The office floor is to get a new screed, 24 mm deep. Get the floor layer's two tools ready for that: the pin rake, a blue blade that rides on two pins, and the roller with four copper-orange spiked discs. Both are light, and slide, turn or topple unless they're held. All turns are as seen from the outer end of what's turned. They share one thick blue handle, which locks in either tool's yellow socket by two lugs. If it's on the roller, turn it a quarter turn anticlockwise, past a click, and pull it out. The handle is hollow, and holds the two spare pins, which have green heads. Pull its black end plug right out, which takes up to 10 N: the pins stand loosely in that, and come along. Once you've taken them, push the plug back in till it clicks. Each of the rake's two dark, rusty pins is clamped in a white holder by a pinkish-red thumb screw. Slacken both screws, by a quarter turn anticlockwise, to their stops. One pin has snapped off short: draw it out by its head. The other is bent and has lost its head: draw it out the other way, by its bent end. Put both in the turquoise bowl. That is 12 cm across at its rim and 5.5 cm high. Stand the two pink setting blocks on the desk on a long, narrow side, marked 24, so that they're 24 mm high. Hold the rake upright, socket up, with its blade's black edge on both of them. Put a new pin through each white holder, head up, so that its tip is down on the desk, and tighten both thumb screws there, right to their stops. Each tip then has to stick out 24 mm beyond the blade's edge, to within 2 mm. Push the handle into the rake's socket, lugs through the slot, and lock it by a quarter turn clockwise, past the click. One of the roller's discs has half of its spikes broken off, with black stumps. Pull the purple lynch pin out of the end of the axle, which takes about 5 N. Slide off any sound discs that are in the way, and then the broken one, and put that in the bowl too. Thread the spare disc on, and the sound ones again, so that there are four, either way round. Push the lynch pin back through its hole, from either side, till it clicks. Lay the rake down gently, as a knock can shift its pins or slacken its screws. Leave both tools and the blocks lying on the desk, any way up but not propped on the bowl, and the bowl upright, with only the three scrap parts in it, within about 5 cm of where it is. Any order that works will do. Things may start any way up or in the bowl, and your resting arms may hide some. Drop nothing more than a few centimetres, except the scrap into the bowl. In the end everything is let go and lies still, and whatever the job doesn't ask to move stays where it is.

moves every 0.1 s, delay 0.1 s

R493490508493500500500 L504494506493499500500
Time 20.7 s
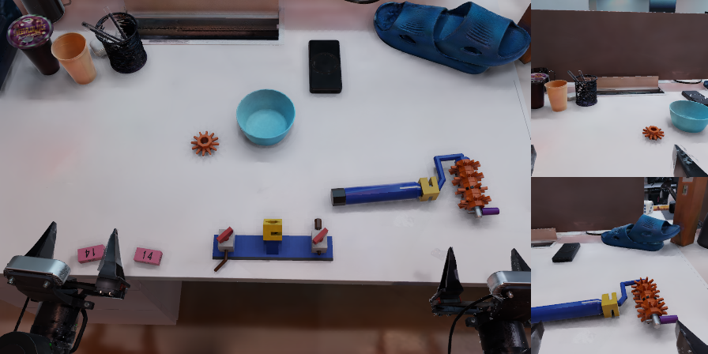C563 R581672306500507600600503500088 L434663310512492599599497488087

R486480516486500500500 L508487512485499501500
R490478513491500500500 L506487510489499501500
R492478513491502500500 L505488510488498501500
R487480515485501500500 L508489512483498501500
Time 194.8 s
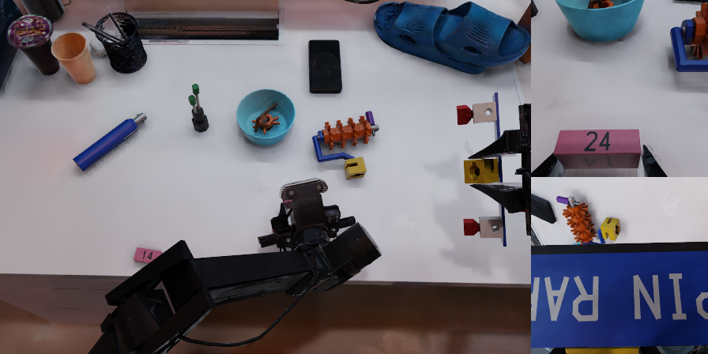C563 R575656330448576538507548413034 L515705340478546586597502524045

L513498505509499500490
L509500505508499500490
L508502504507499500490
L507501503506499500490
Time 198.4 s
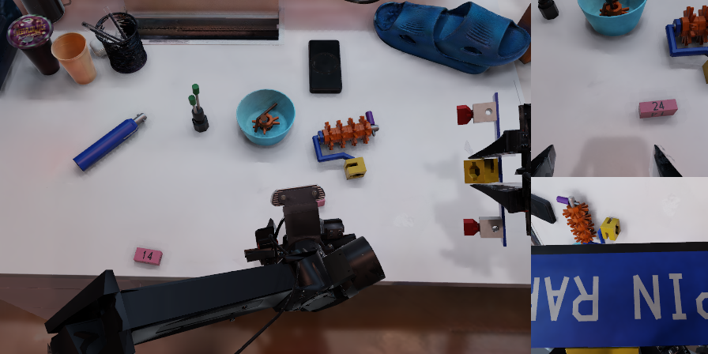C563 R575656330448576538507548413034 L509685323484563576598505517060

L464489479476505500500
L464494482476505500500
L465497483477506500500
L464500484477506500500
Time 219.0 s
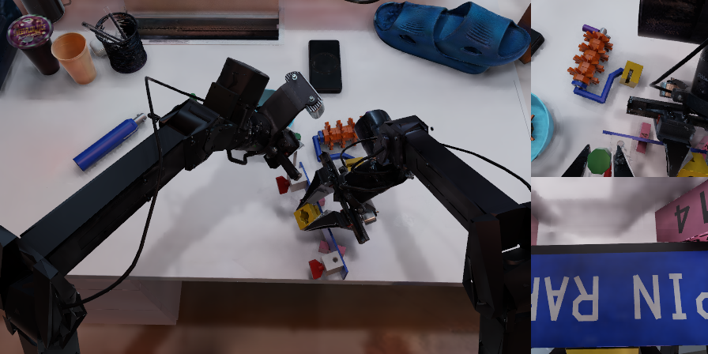C563 R515693326425561474533500406034 L514669350558574533551498414012

R501503500 L505501496
R501503500 L506501497
R501503500 L506502496501502499490
R501503500 L504500497
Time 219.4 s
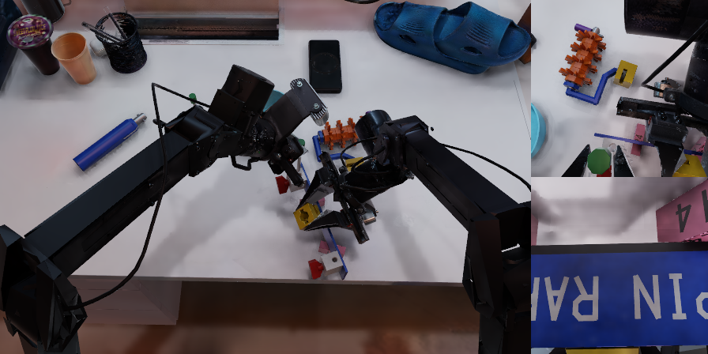C563 R515693326425560474533500406034 L516671349559574532549498413012

R501503500 L502499499
R501503500 L501497500
R501503500 L501497500
R501503500 L501497500
R501502500 L501497500
R501502500 L500498499
R501502500 L500498499
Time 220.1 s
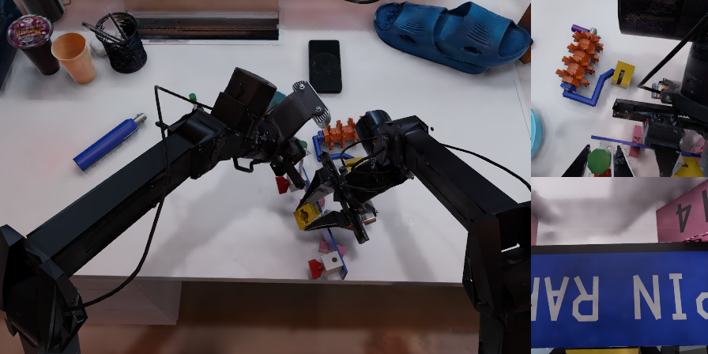C563 R515693326425560474533500406034 L516671348560573533549499413012

R501502500
R501502500
R501502500
R501502500
R501502501
R501502500
R501502500 L500502500
R501502501 L499504500501500501490
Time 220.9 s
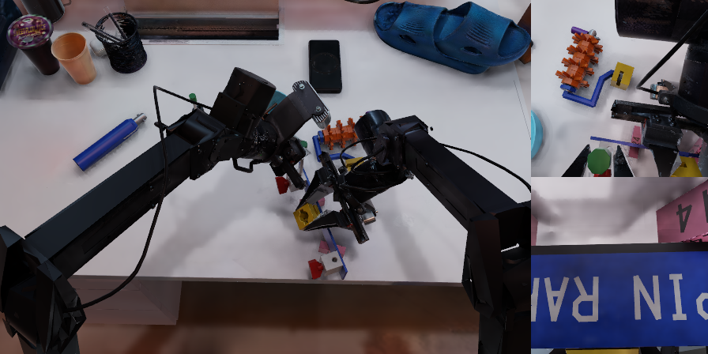C563 R515693326425560473534500406034 L516671348560573532549499413012

L499504500
hold
L500503501
L500506501
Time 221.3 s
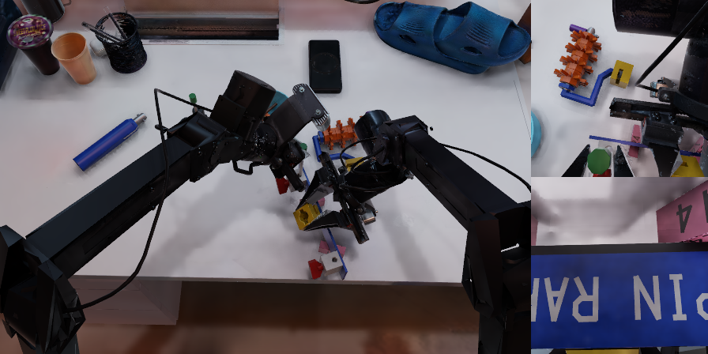C563 R515693326425560473534500406034 L516672348560573532548499412012

L499513502
L499517502
L500524502
L501526501
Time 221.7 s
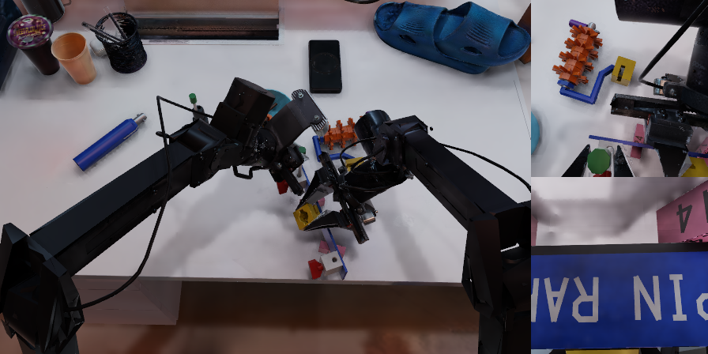C563 R515693326425560473534500406034 L516676348560573533548500413012

L501524501
L501521501
L501518501
L501516501
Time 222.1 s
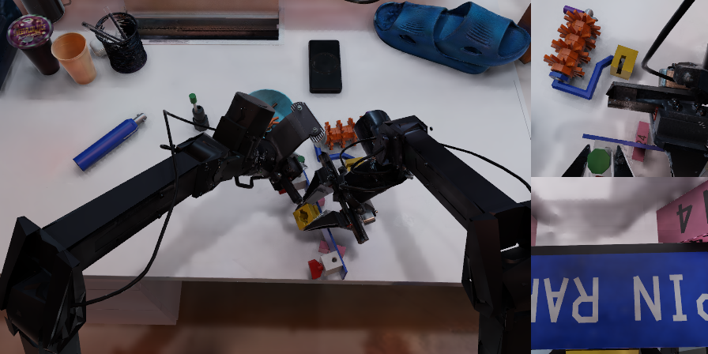C563 R515693326425560473534500406034 L516684348560573534549501413012

L501513501
L501512501
L501510501
L501510501
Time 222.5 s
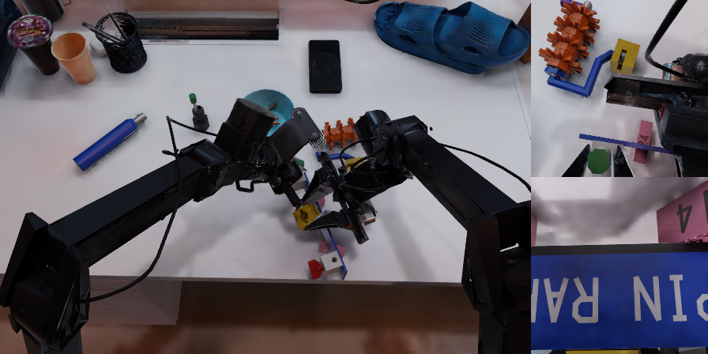C563 R515693326425560473534500406034 L516687348560573534549501413012

L501511500
L501511500
L501508501
L501506500
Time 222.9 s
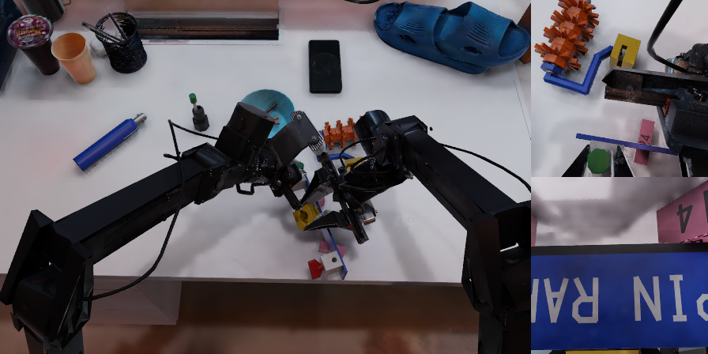C563 R515693326425560473534500406034 L516689348560573534549501413012

L501505500
L501504500
L501504500
L501504500
L501504500
hold
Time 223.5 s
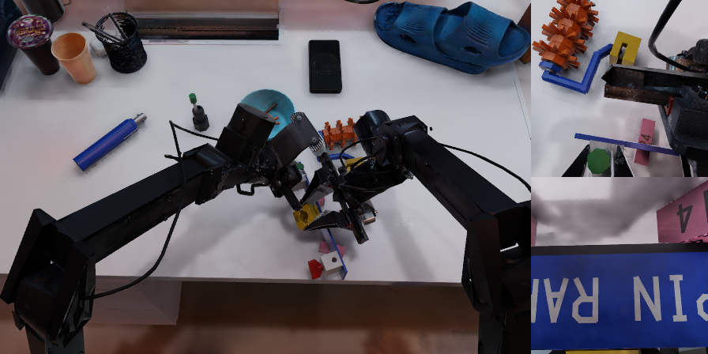C563 R515693326425560473534500406034 L516690348559573533549500413012

hold
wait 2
L501500500500500500514
L501500500500500500514
L500500500500500500512
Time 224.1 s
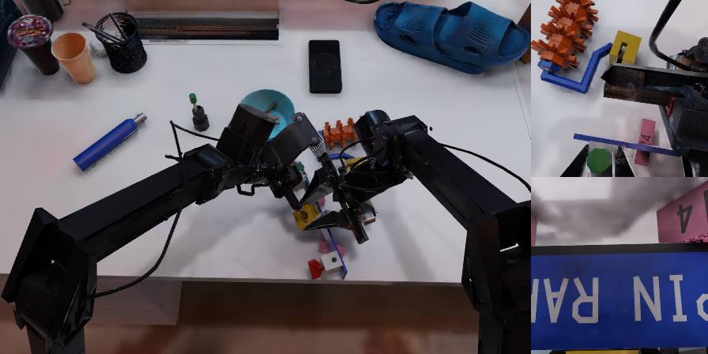C563 R515693326425560473534500406034 L516690348560573533548500412018

L498500500
L498500501
L498500501
L498500501
L491488497497500499500
L484475494495500496500
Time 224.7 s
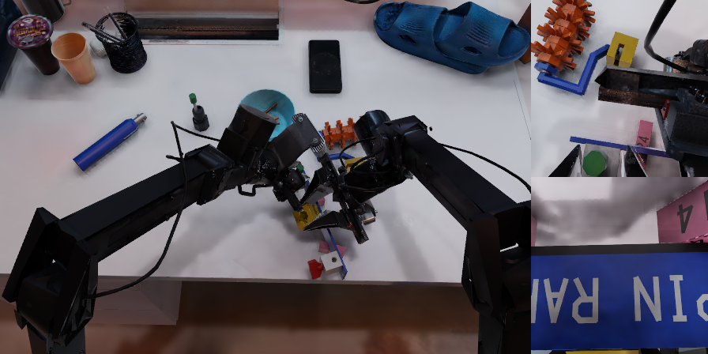C563 R515693326425560473534500406034 L516690347560574532548499412025

L483472494491501491500
L486475498488502487500
L488488496484502485500
L489495494483503485500
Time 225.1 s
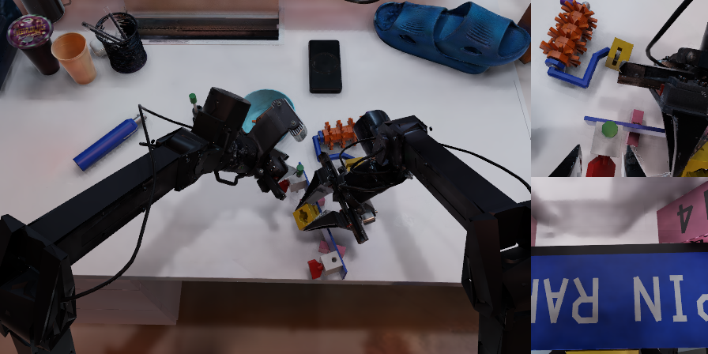C563 R515693326425560473534500406034 L510682347568569524547484413025

L491500495484503485500
L491503495483503485500
L490506495483503484500
L490510495483503484500
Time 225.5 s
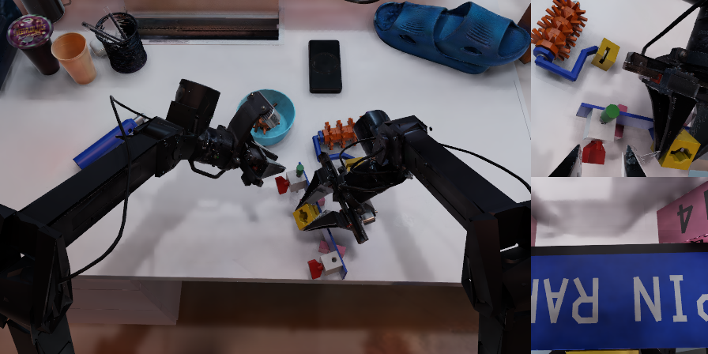C563 R515693326425560473534500406034 L505682347581558508539456419025

L491517495485503485500
L493518496488502487500
L495516497490502489500
L498508497494502492500
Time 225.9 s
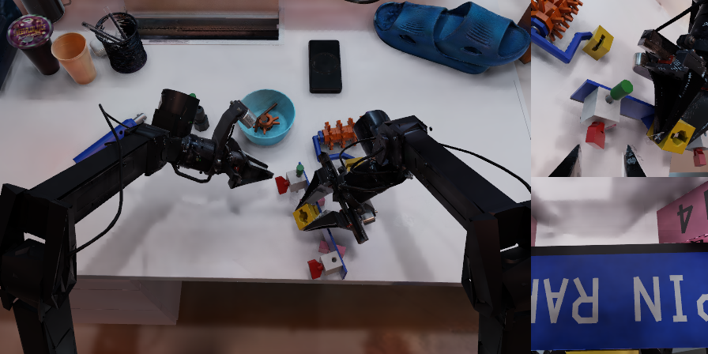C563 R515693326425560473534500406034 L501689347588547500532440427025

L501506497496502494500
L503507497496502495500
L503509497496502495500
L503508497496501496500
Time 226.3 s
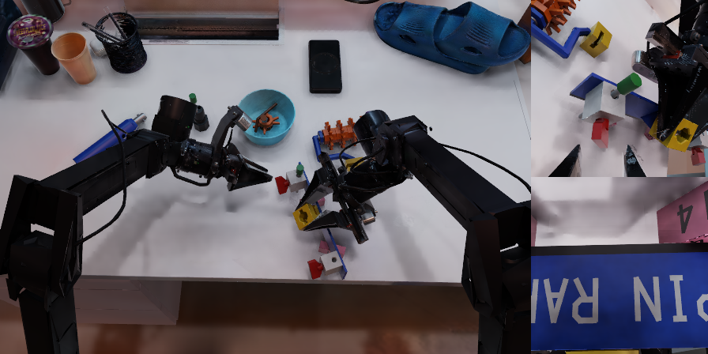C563 R515693326425560473534500406034 L501693346591541497528434430025

L503506497496501496500
L503505498497501496500
L502506497497501496500
L502505497497501497500
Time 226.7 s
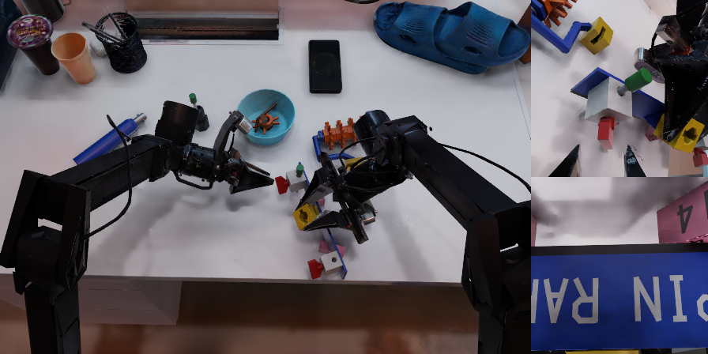C563 R515693326425560473534500406034 L502695346592539496526431432025

L501502497498501497500
L501500497498501498500
L501498497
L501499498
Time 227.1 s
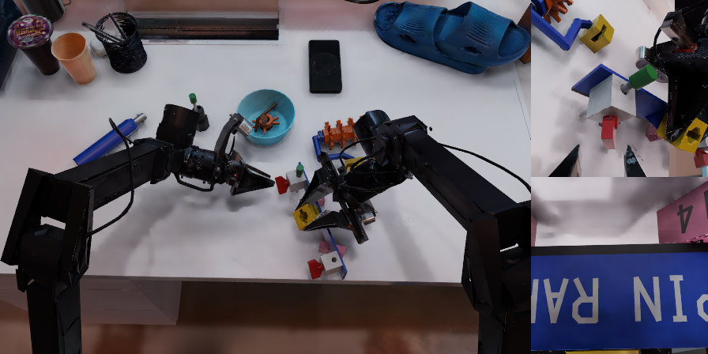C563 R515693326425560473534500406034 L502696346592538495525430433025

L500499498
L500499498
L501499498
hold
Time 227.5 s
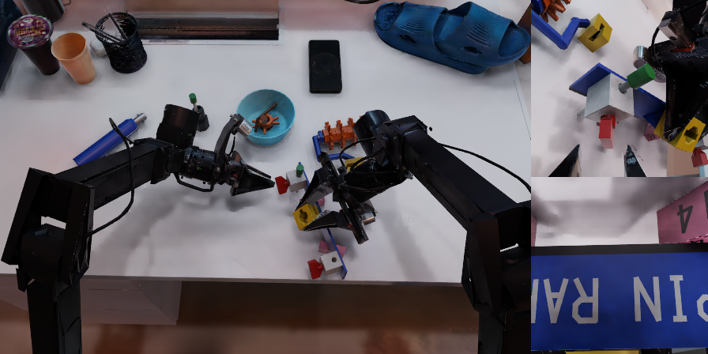C563 R515693326425560473534500406034 L502696346593537494524429434025

hold
hold
L509504499
L518509497500500499500
L519509497
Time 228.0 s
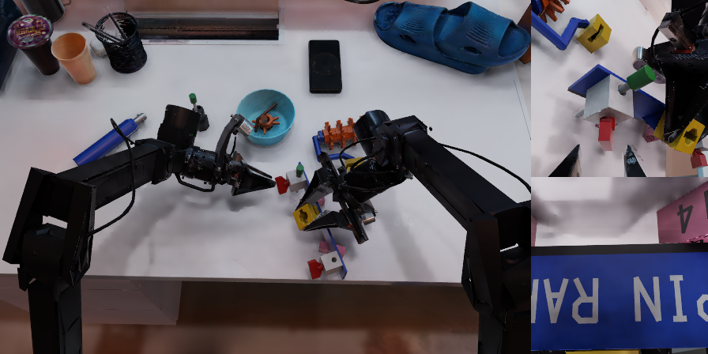C563 R515693326425560473534500406034 L505697345593536494523428434025

L515507499
L508505502
L505505503
L502504503501499501474
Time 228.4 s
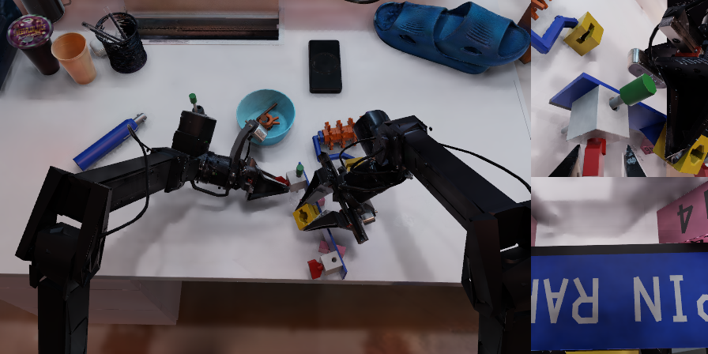C563 R515693326425560473534500406034 L509698344594535493522428434025

L501503502501499501474
L501501501501499501486
L501501501501499501489
L501501501501500501489
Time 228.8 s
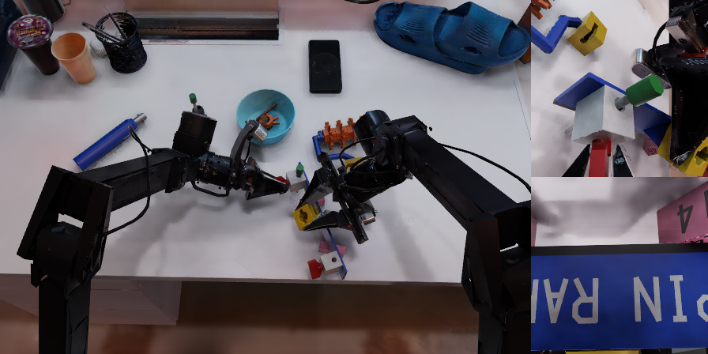C563 R515693326425560473534500406034 L509699345593535493522428434011

L501501501502500501489
L499501501509499504490
L498500502516499506490
L498501502521499508490
L498501502522499508490
L498500502522499509490
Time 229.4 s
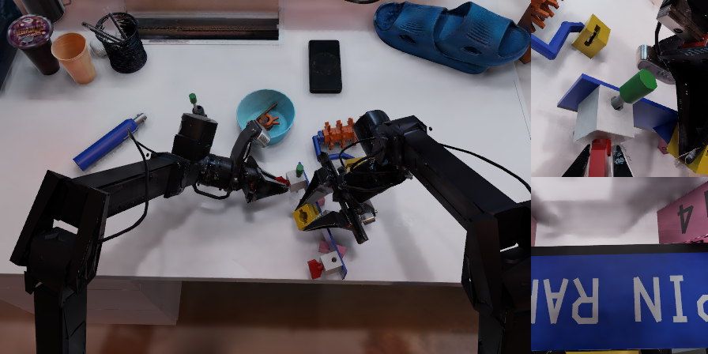C563 R515693326425561473534500406034 L509699345591541500526442423011

L499500501522499509490
L499500501522499509490
L499500501521500508490
L499500501520500508490
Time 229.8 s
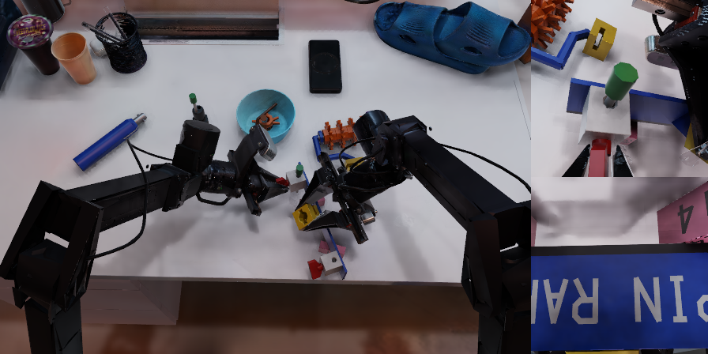C563 R515693326425561473534500406034 L509699345587548513532468411011

L499500501521500508490
L499500501522500508490
L499500500522500508490
L499500500521500508490
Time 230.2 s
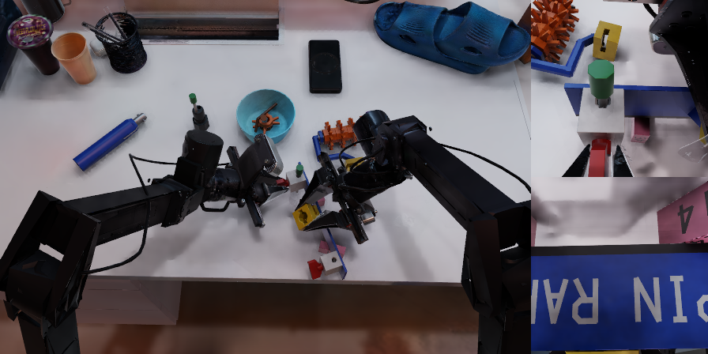C563 R515693326425561473534500406034 L509699345582551527533495406011

L499500500521500508490
L499500500521500508490
L499500500521500508490
L499500500521500508490
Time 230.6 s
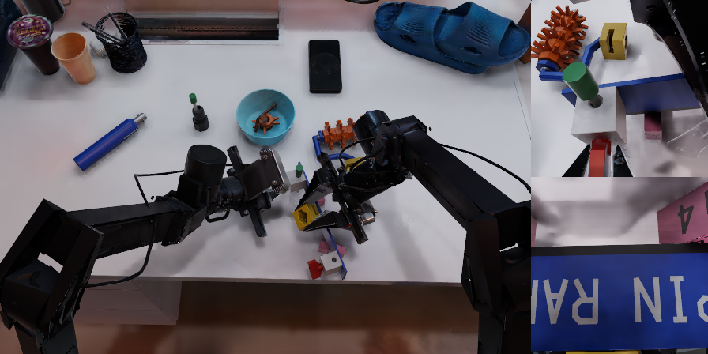C563 R515693326425561473534500406034 L508699346576549542533527409011

L499500499521500508490
L499500499521500508490
L500500499521500508490
L500500499520500508490
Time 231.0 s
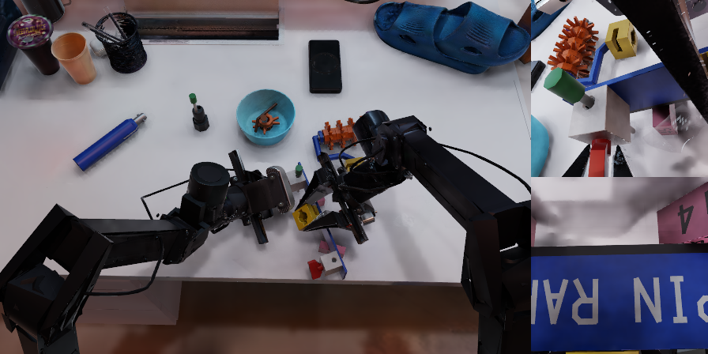C563 R515693326425560473534501406034 L508699346572544553530550419011

L500500499521501508490
L500500499521501509490
L500499499521501509490
L500500499514501506490
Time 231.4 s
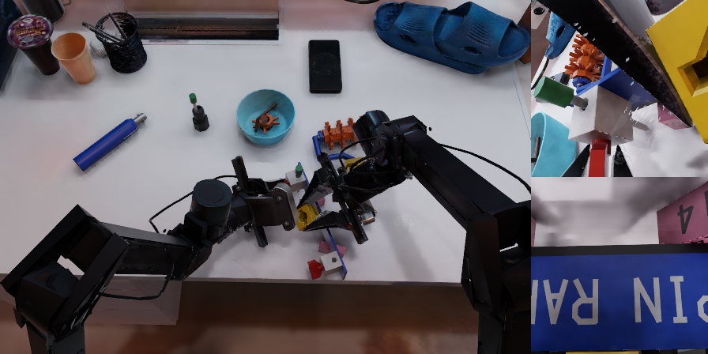C563 R515693326425560473534500406034 L508699346568536564525571434011

L500500499507501503490
L500500498503501502514
L500501498502501502512
L500501499501501501510
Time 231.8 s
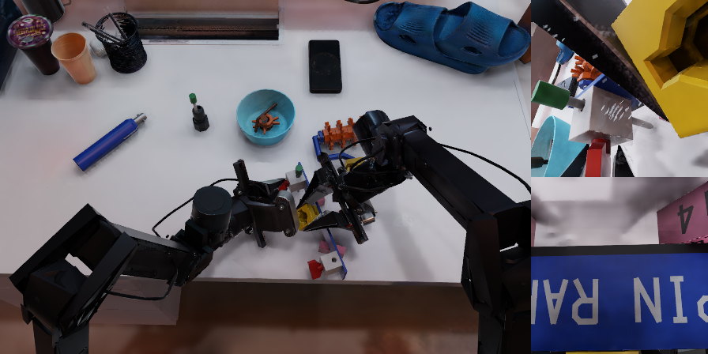C563 R515693326425560473534500406034 L508699346568533566521577440017

hold
hold
hold
L496498497
L494498493
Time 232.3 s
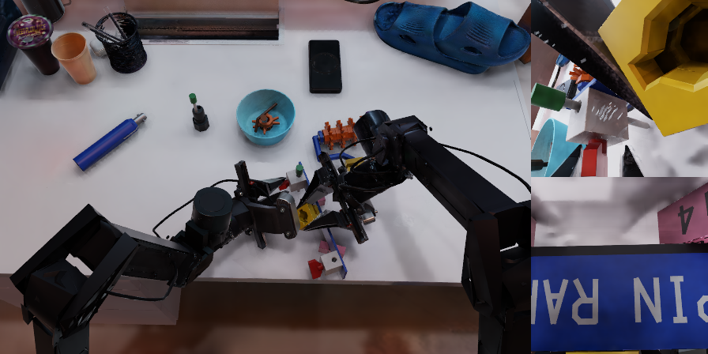C563 R515693326425560473534500406034 L508699346568533565520577440022

L493496493
L494495494
L495495494
L495495495
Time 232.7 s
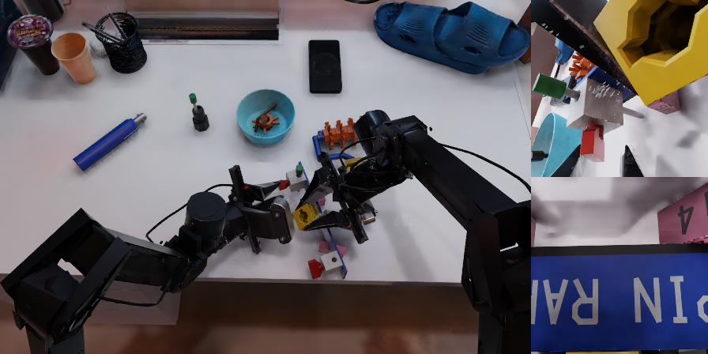C563 R515693326425560473534500406034 L506699343568533565520577440022

L494495495
L496496496
L498497498
L499497499
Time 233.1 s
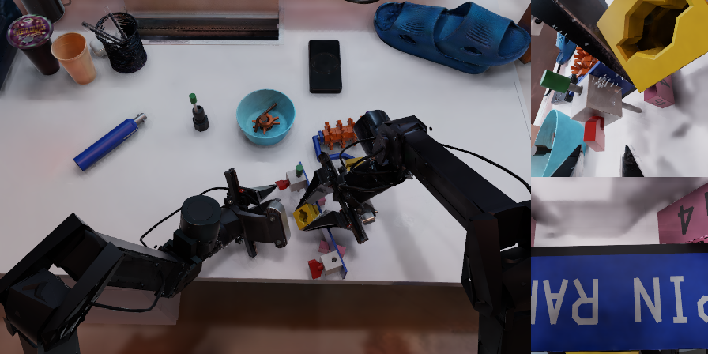C563 R515693326425560473534500406034 L505698341568533565520577440022

L499497500
L500497500
L500498500
hold
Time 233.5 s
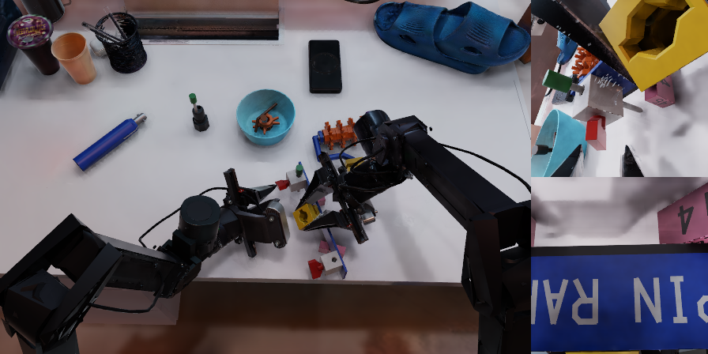C563 R515693326425560473534500406034 L504698341568533565520577440022

hold
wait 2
L491496507495494498500
L482492514490489496500
L476490520486486495500
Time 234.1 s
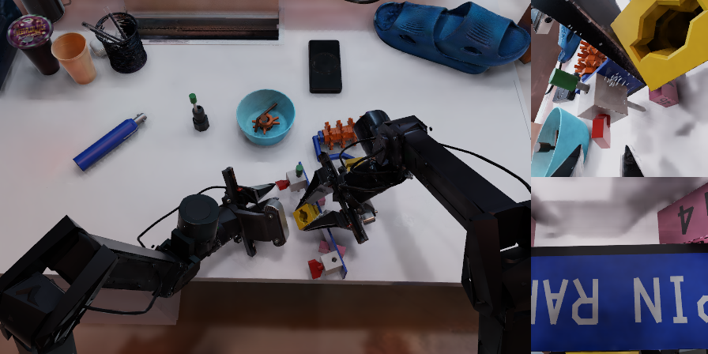C563 R515693326425560473534500406034 L502695343566534567525574438022

L476492520484485495500
L476494518484486495500
L476495518484486495500
L476494518483486495500
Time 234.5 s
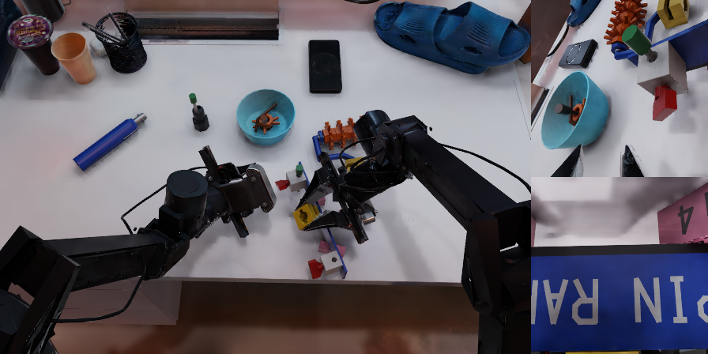C563 R515693326425560473534500406034 L493691351556542571541561432022

L476493518483485495500
L475493517484485495505
L475494516484485495505
L475494516484485495500
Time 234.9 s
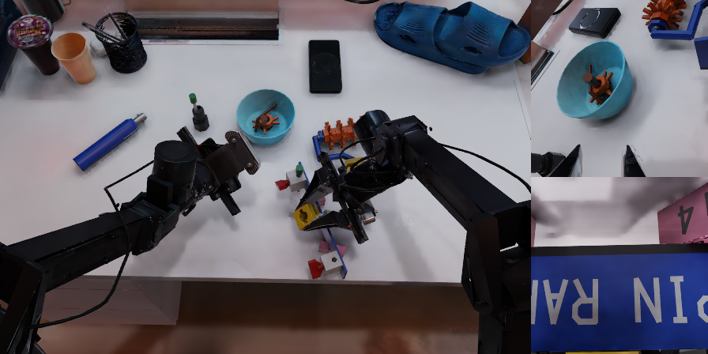C563 R515693326425560473534500406034 L486687357547551572555547431025

L476493516484485495500
L476493516484485494500
L476494516484485494500
L475497515483486495500
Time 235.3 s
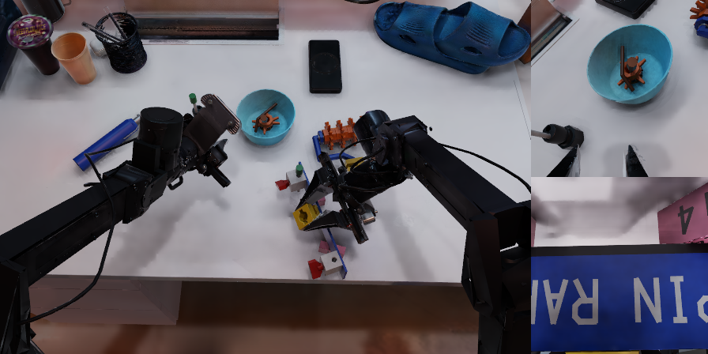C563 R515693326425560473534500406034 L477682365538560570570531436027

L476497514482486495500
L476496514483486495500
L477496513483486494500
L479498511484487495505
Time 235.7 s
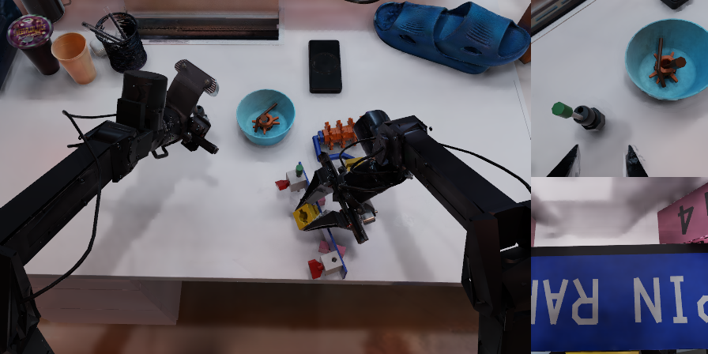C563 R515693326425561473534500406034 L467678373530571564584513447027

L482499509485489495505
L486500507487491496500
L493505505491495497500
L498510504494497499500
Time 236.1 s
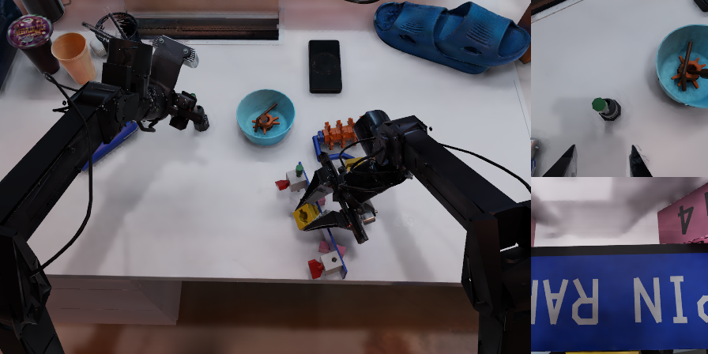C563 R515693326425561473534500406034 L461676377526578557590502457031

L501512504496498500500
L501509505497499500500
L501507505498499500500
L500507505498498500500
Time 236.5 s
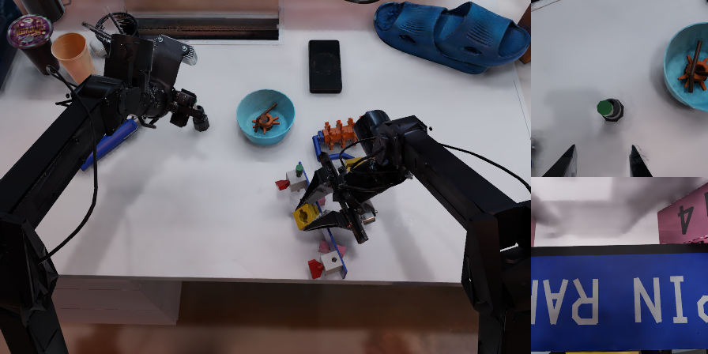C563 R515693326425561473534500406034 L461679379525579556591501458031

L500508505498498500500
L500506504
L499504502
L499502501
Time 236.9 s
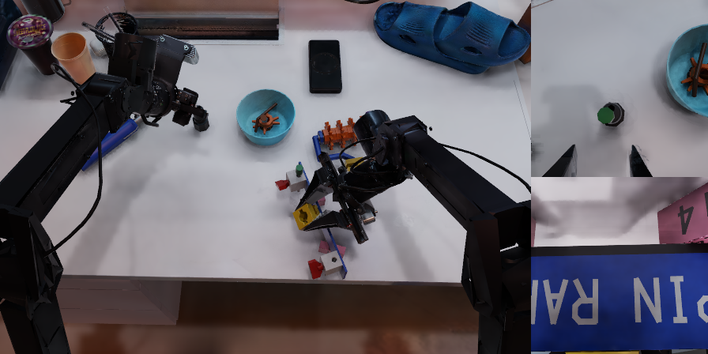C563 R515693326425561473534500406034 L461681380525580555591500459031

L499502501
L499502500
L499502500
L499502500
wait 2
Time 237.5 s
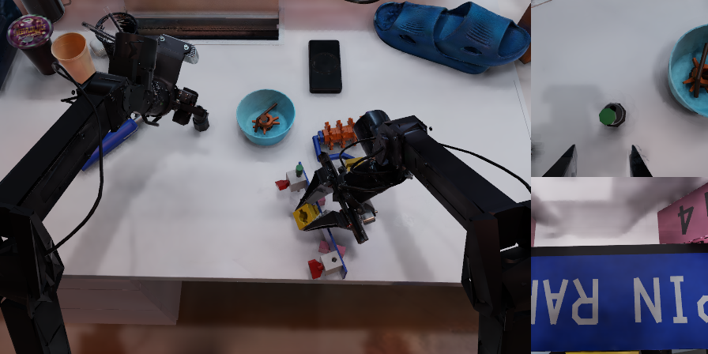C563 R515693326425561473534500406034 L461681381524580555591500459031

hold
hold
L504508507
L507517515499500500500
L508520516
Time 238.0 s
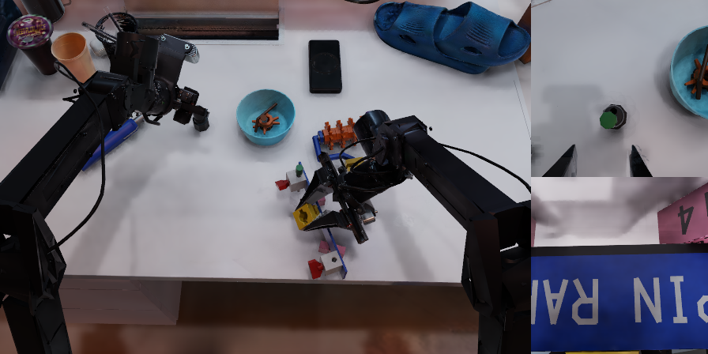C563 R515693326425561473534500406034 L462684383524581554591500460031

L507517513
L504508509
L503503507
L502500504501500499474
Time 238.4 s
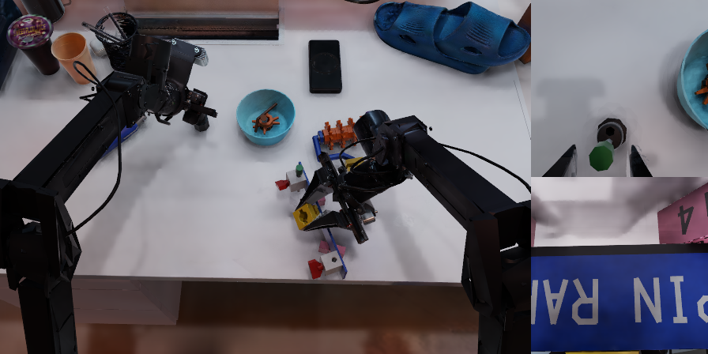C563 R515693326425561473534500406034 L464690386524581553591499460031

L501499502501500499474
L501499501501500499485
L502499501501501500494
L501499501501501500494
